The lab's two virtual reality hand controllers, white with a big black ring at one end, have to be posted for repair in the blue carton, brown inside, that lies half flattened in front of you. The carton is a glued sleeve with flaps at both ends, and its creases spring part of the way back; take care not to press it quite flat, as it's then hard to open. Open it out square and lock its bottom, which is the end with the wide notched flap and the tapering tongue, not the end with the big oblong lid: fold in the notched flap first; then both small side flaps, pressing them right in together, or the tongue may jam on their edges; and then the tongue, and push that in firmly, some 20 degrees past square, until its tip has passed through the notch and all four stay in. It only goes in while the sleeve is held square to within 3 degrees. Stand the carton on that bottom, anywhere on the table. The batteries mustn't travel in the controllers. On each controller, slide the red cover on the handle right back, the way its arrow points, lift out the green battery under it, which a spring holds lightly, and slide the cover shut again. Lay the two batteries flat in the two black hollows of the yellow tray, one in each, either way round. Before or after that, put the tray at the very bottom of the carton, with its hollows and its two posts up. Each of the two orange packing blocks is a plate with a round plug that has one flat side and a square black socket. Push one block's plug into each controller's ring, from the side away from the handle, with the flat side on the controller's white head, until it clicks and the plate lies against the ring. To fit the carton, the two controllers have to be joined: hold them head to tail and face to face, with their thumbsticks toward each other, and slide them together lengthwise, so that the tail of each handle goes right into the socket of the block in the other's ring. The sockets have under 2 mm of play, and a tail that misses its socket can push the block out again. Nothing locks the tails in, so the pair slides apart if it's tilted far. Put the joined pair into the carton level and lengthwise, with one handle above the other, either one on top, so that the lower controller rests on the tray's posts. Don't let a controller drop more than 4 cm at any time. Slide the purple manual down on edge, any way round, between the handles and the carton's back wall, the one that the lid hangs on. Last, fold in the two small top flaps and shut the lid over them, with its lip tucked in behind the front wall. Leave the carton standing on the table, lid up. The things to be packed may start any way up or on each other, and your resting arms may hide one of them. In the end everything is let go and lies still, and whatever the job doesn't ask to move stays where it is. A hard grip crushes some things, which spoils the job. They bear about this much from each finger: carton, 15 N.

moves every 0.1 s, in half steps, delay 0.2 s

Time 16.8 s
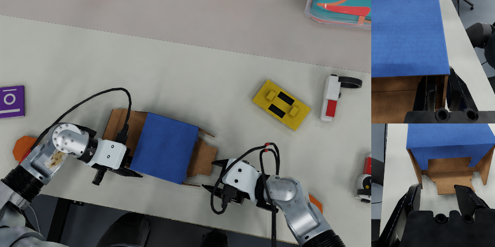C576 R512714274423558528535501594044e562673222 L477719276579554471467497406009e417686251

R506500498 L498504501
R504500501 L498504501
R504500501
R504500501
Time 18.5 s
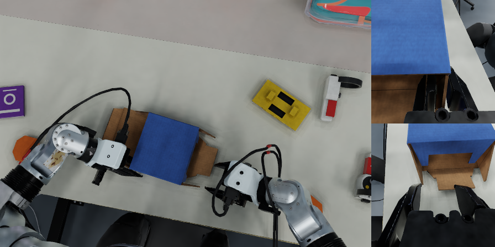C576 R513714273424559528535501594044e563672221 L477719277579554471468497405009e417685252

hold
hold
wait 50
L500500500500500500510
L500500500500500500510
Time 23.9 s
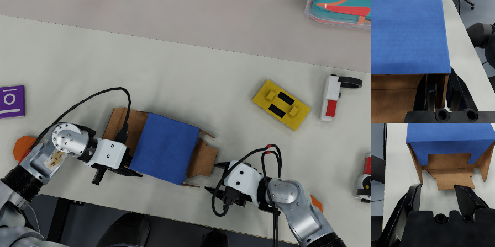C576 R513714273424559528535501594044e563672221 L477719277579554471468497405009e417685252

L500500500500500500506
hold
hold
hold
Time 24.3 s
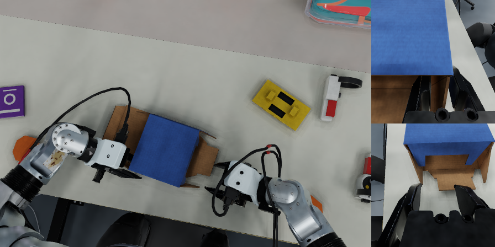C576 R513714273424559528535501594044e563672221 L477719277579554471468497405018e417685252

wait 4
L500500506500500500495
L499500511500502500495
L499500513
L500502508500500500495
L500502506500500500495
L499500504
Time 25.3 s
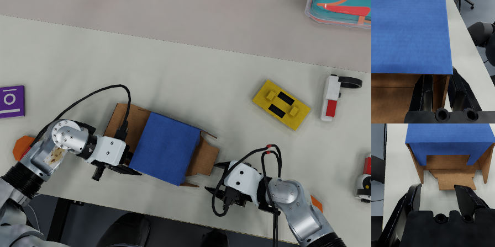C576 R513714273424559528535501594044e563672221 L477718278579554471467497406012e418685253

hold
hold
hold
hold
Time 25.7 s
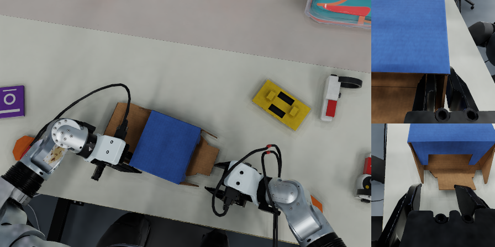C576 R513714273424559528535501594044e563672221 L476718279579554471467498406009e418685253

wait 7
L500504500
L500506500
L500506500
L499504498
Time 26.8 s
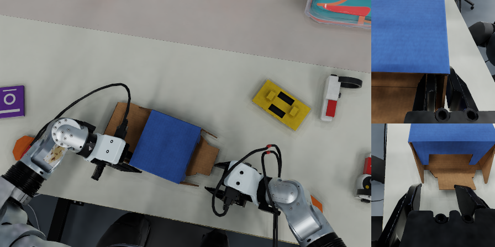C576 R513714273424559528535501594044e563672221 L477718279579554471467498406009e418685253

L499504498
L498504499
L498504499
L499504498
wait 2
R486508523495502491485
R473516547493504481485
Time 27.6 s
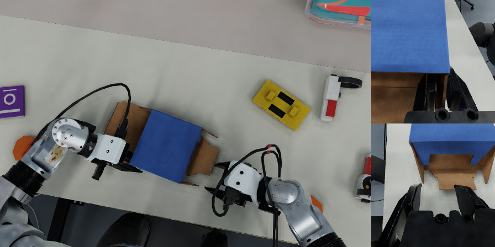C576 R513714273424559528535501594044e563672222 L477718279579554471467498406009e418686253

R465530553489504476482
R471542545487506477489
R487532527491506484495
R486532516495504489500
